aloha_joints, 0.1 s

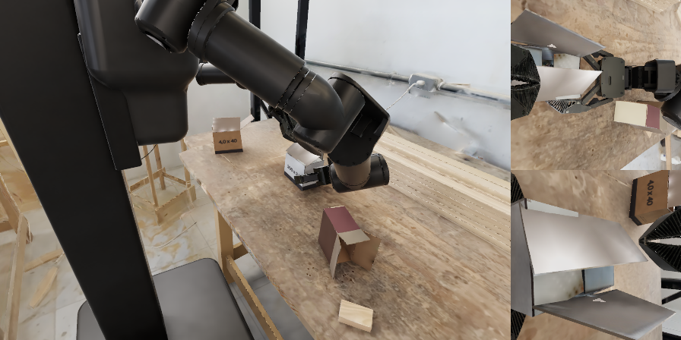R joints -55 -37 102 -62 -47 -23 38, 419 -39 30, 2 85 -53, 100 -2 0, 78. L joints -28 41 -41 -106 12 29 -59, 406 25 144, -1 -77 -64, -100 1 0, 0. Camera -114 -754 576, 37 78 -51, 90 -43 0
[-0.481, 0.721, -0.724, -1.854, 0.205, 0.506, -1.032, 0.00, -0.967, -0.639, 1.775, -1.084, -0.816, -0.395, 0.657, 0.83]

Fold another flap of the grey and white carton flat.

[-0.502, 0.647, -0.733, -1.732, 0.150, 0.452, -1.060, 0.00, -0.967, -0.639, 1.775, -1.084, -0.816, -0.395, 0.657, 0.76]
